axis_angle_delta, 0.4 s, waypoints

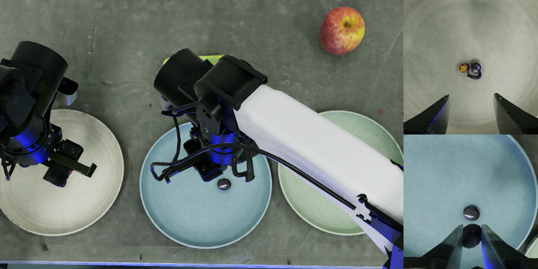R 265 -21 82, -1 -1 -100, 52 -86 0, 14. L 254 223 79, -2 0 -100, -41 -91 1, 36. Camera 26 6 866, 34 0 -94, 3 -100 1

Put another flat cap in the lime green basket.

right position: 8.6 -0.1 -0.8; rotation: 0.18 -0.39 0.90 17.8; gripper: 0.7
left position: 0.0 0.0 0.0; rotation: 0.07 0.37 -0.93 0.1; gripper: 3.6
